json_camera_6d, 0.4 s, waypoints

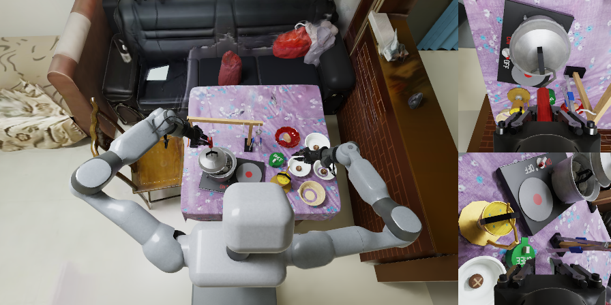R 344 23 1370, -55 7 83, -57 -75 -32, 26. L -96 -48 1236, 57 29 76, -9 -90 42, 22. Camera 1463, 0 -46 -89
{"right": {"position": [0.344, 0.023, 1.370], "rotation": [-0.603, 0.655, -0.454, -0.574, -0.752, -0.324], "gripper": 0.026}, "left": {"position": [-0.096, -0.048, 1.236], "rotation": [-0.814, 0.308, 0.492, -0.091, -0.905, 0.416], "gripper": 0.022}}

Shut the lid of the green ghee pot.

{"right": {"position": [0.344, 0.023, 1.370], "rotation": [-0.604, 0.655, -0.454, -0.574, -0.753, -0.323], "gripper": 0.026}, "left": {"position": [-0.073, -0.049, 1.241], "rotation": [-0.814, 0.309, 0.491, -0.092, -0.905, 0.416], "gripper": 0.000}}
